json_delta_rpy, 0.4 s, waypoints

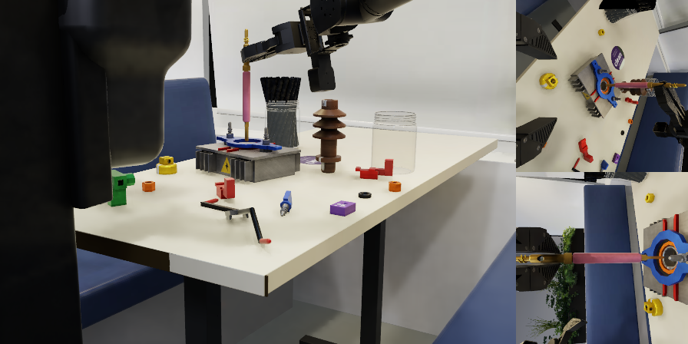R 482 66 270, 26 93 -26, -96 26 -1, 13. L 311 299 204, 47 -63 -61, -80 -59 -1, 84. Camera -680 -699 297, 83 53 -21, 54 -84 0

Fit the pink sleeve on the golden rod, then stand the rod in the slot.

{"right": {"position": {"x": 0.1, "y": -1.2, "z": -10.1}, "rotation": {"roll": -0.1, "pitch": 0.1, "yaw": 0.1}, "grip": 0.00}, "left": {"position": {"x": 0.0, "y": -0.2, "z": 0.0}, "rotation": {"roll": 0.1, "pitch": 0.0, "yaw": 0.0}, "grip": 0.79}}
